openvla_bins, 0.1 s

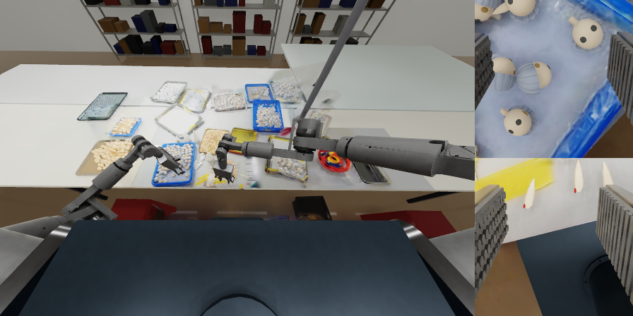R -75 135 803, -4 48 88, 96 26 -10, 42. L -347 64 811, 11 40 91, 61 69 -38, 55. Base. Head 0 57. Camera 809, 1 -54 -84

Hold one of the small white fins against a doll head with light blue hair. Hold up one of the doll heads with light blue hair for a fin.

127 127 131 127 132 133 107 130 130 130 125 135 140 160 128 128 128 128 128
